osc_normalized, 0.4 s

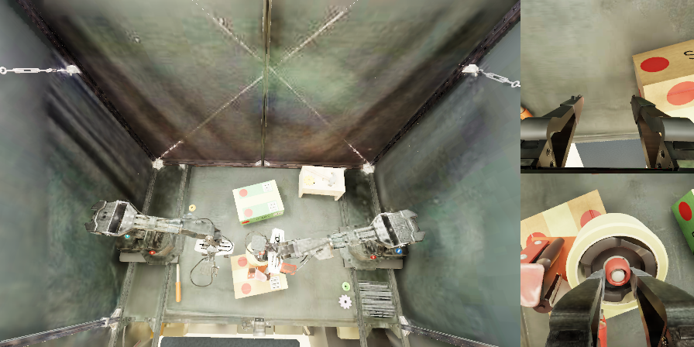R -58 -4 208, 5 51 -86, 99 -14 -3, 23. L -62 181 119, -26 -1 -96, -7 -100 3, 52. Camera -175 8 1137, 44 0 -90, 2 -100 1

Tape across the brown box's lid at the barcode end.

[-0.070, 0.076, -0.110, -0.217, 0.106, -0.374, 1.00, 0.009, 0.016, 0.002, -0.003, -0.009, -0.044, -0.97]
